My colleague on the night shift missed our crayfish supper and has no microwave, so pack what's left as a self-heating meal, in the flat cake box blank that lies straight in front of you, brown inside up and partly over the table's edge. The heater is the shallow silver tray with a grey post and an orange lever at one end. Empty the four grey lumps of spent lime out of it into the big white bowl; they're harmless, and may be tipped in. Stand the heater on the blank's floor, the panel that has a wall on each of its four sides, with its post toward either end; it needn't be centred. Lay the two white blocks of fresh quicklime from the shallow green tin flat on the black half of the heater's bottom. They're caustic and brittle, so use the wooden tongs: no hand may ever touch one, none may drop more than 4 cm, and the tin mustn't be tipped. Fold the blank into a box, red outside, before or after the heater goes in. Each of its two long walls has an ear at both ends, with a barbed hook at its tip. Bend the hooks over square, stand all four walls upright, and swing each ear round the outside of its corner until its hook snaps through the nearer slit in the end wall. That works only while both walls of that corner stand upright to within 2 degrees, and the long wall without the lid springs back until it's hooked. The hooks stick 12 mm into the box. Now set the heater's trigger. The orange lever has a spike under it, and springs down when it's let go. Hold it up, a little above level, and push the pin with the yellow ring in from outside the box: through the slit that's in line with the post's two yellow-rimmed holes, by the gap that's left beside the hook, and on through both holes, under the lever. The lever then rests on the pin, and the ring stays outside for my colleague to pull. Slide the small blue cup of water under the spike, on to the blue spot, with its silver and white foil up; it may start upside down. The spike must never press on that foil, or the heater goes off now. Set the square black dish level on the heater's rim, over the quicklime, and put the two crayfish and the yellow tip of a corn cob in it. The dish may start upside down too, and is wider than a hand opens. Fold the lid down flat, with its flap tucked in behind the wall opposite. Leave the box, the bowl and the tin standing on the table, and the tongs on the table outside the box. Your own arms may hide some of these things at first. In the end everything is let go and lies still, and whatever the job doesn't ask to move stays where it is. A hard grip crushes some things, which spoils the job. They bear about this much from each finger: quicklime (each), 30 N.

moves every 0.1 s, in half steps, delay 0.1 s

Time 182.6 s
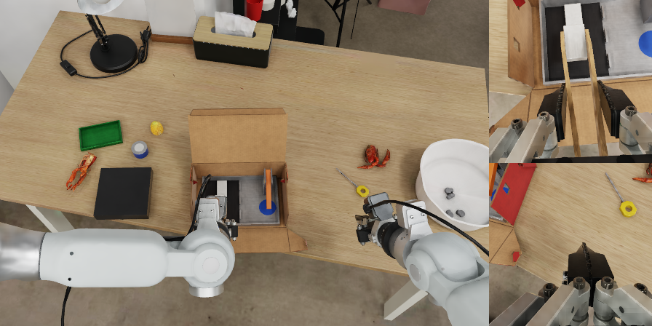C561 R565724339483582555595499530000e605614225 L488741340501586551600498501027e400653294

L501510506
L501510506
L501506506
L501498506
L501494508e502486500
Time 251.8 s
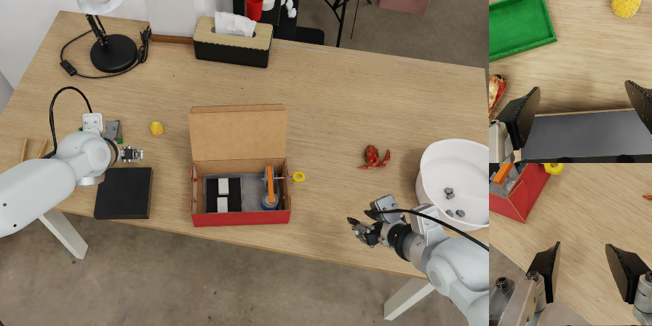C561 R566724340472577558590500543043e614626219 L424750390499588547600500503074e386643283

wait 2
L500512498
L500526498
L499552496
L499568494
L497550494
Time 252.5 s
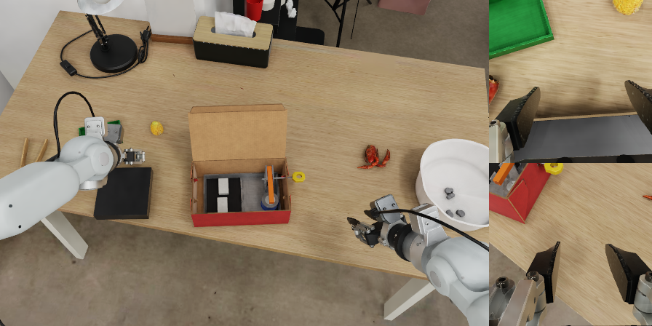C561 R566724340472577558590500543043e614626219 L425755391499588548600499503074e386644284

L501522478498506500500
L508504467498510500500
L511504458498514500500
L513504462498518500500
L510504464498516500500
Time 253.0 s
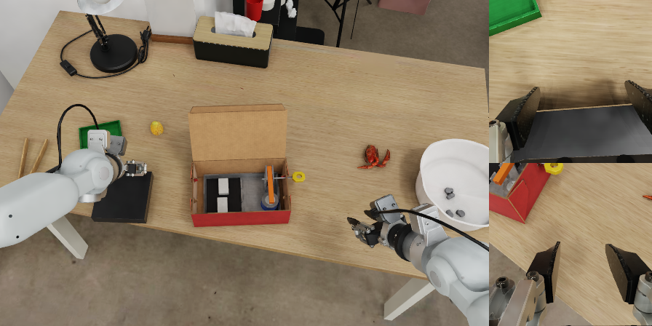C561 R566724340472577558590500543043e614626219 L426759385503588547600500495075e384645283

L503504477498508500500
L504506481498506500500
L504506481498508500500
L503504477498508500500
L503504477498508500500
